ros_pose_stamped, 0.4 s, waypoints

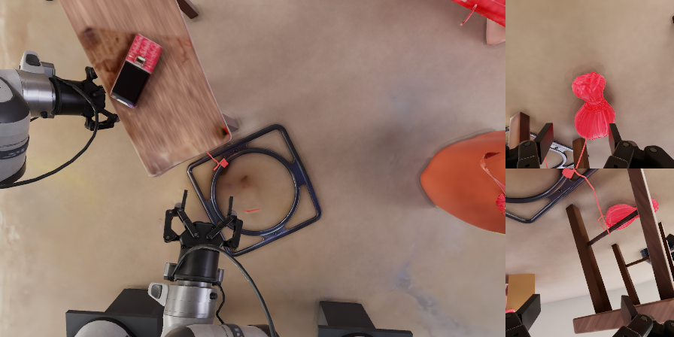R 408 55 267, 84 -2 -54, 15 97 18, 88. L 598 295 115, 4 -57 -82, 98 -13 14, 64. Camera 541 -42 828, -13 2 -99, 5 -100 -2
right_pose: {position: {x: 0.4076, y: 0.0550, z: 0.2671}, orientation: {x: 0.109, y: 0.869, z: 0.046, w: 0.480}}
right_gripper: {position: 0.0884}
left_pose: {position: {x: 0.5984, y: 0.2947, z: 0.1148}, orientation: {x: 0.732, y: 0.611, z: -0.176, w: 0.243}}
left_gripper: {position: 0.0641}

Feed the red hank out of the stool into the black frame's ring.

right_pose: {position: {x: 0.4145, y: 0.0773, z: 0.2471}, orientation: {x: 0.044, y: 0.875, z: 0.043, w: 0.480}}
left_pose: {position: {x: 0.6110, y: 0.2813, z: 0.0968}, orientation: {x: 0.701, y: 0.632, z: -0.200, w: 0.264}}
left_gripper: {position: 0.0640}
